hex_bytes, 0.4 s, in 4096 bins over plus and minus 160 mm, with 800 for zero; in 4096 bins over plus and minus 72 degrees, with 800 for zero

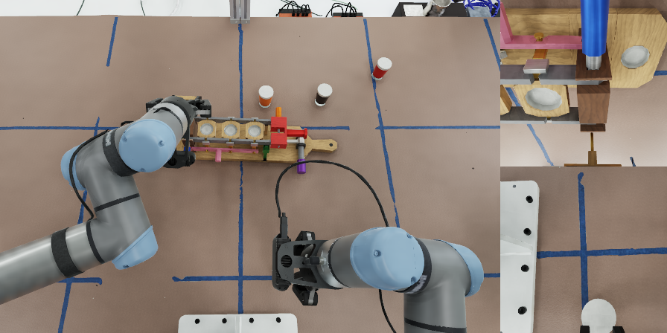R 97 710 39, -28 96 1, 4 0 100, 24. L -141 673 420, 3 70 71, -100 0 4, 52. Camera 813, 1 94 35, 100 -2 0

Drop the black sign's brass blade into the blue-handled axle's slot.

7FA7FE807800800800B8E81C7FA816800800800DCF
